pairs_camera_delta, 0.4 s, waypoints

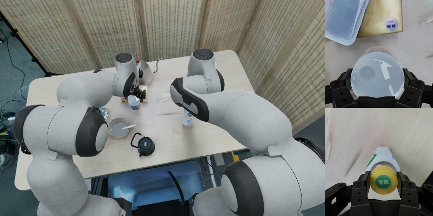R 141 -25 984, 1 48 88, 63 67 -38, 37. L -152 -48 1125, 1 48 88, 98 15 -10, 68. Camera 1096, -1 -48 -88

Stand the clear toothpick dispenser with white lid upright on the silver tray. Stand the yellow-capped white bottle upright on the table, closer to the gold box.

R: position x=-7 y=-6 z=+2 rotation rx=+0.2 ry=+0.0 rz=+0.0 grip=-37 | L: position x=-121 y=+15 z=-24 rotation rx=-0.1 ry=+0.0 rz=+0.0 grip=-40
